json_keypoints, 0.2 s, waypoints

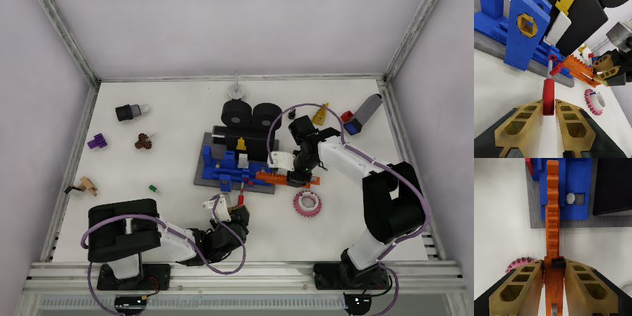R 285 -156 64, 7 22 -97, 99 -16 4, 25. L 189 5 46, 82 -38 -43, -8 -82 56, 15. Camera -159 -4 966, 49 2 -87, 0 -100 -2
{"right": {"points": [276.4, -183.2, 180.6, 263.0, -152.8, 63.1, 307.2, -159.9, 64.8]}, "left": {"points": [90.8, 50.4, 98.0, 187.7, -9.5, 56.2, 190.6, 19.6, 36.2]}}

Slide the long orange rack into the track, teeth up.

{"right": {"points": [277.6, -173.7, 179.9, 277.9, -142.7, 63.5, 297.5, -146.2, 64.3]}, "left": {"points": [90.9, 50.4, 98.1, 188.3, -3.1, 51.9, 190.0, 13.3, 40.6]}}
